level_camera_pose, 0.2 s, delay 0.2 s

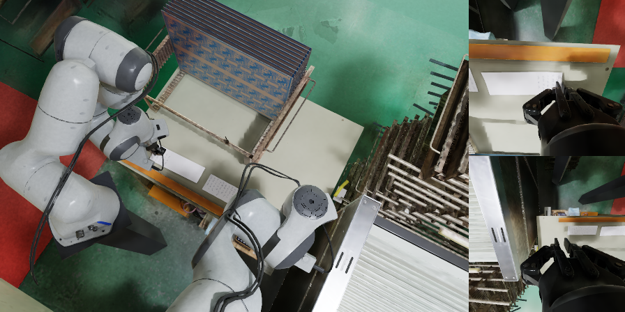R 137 1022 133, -1 100 -1, -87 0 49, 20. L -329 1327 464, -1 100 0, -89 -1 46, 8. Camera 1354, -1 95 32, 100 1 0
R534755283499600499413500549020 L418832366499600500411499546008

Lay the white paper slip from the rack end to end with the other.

L417833367500600501412500548000
